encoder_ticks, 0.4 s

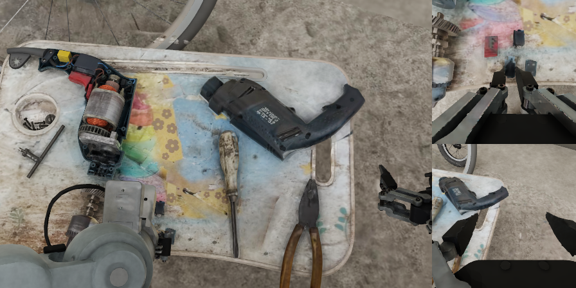R joints -81 38 16 138 60 -31 41, 410 -205 148, 79 13 -60, 15 -99 -1, 92. L joints -3 -31 74 -125 -116 10 -63, 342 173 15, 34 -4 -94, -10 -99 0, 14. Camera 117 71 960, 37 0 -93, -1 -100 0
1121,2478,2228,3613,2734,1695,2515,92,2014,1695,2891,622,725,2157,1333,14

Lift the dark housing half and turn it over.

1372,2478,2064,3547,2856,1564,2554,92,1995,1717,2878,595,702,2171,1326,24
